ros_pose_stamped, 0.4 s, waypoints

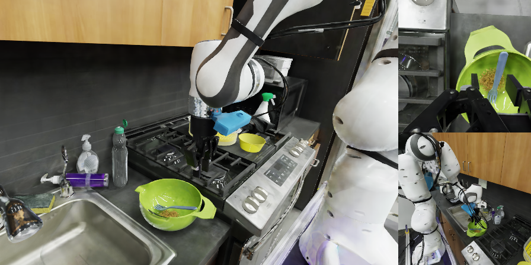R 356 43 161, -7 0 -100, -8 100 1, 40. Camera 17 528 522, 55 -74 -38, -77 -63 11
pose: {position: {x: 0.3562, y: 0.0431, z: 0.1611}, orientation: {x: 0.040, y: -0.999, z: -0.002, w: 0.034}}
gripper: {position: 0.0400}

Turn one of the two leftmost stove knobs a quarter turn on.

pose: {position: {x: 0.3596, y: 0.0234, z: 0.1544}, orientation: {x: -0.199, y: -0.978, z: -0.066, w: 0.022}}
gripper: {position: 0.0402}
